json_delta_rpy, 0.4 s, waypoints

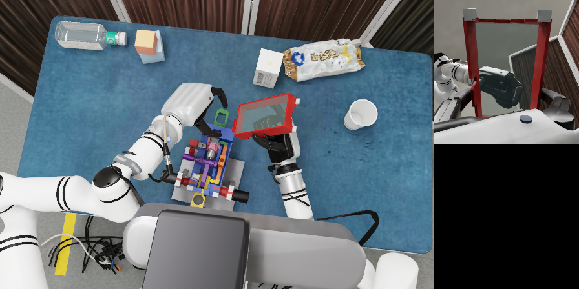R 451 -81 257, 14 68 72, 99 -6 -13, 78, tips -9 54 131, -9 148 137, -15 88 81, -33 87 76, -52 92 73. L 437 3 265, -11 -64 -76, 99 -6 -9, 60, tips -7 59 139, -7 137 147, 6 89 89, 23 90 84, 42 97 82. Camera 197 -20 1105, 21 3 -98, 13 -99 0

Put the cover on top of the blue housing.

{"right": {"rotation": {"roll": 0.0, "pitch": 0.1, "yaw": 0.0}, "grip": 0.32, "thumb": {"thumb_x": 0.1, "thumb_y": -0.2, "thumb_z": 0.0}, "index": {"index_x": 0.0, "index_y": -0.2, "index_z": 0.0}, "ring": {"ring_x": 0.0, "ring_y": 0.0, "ring_z": 0.1}}, "left": {"position": {"x": 22.2, "y": -61.0, "z": 58.7}, "rotation": {"roll": -13.3, "pitch": 3.4, "yaw": 1.7}, "grip": 0.93, "thumb": {"thumb_x": -0.3, "thumb_y": -13.0, "thumb_z": -1.0}, "index": {"index_x": -1.7, "index_y": 13.4, "index_z": -0.2}}}
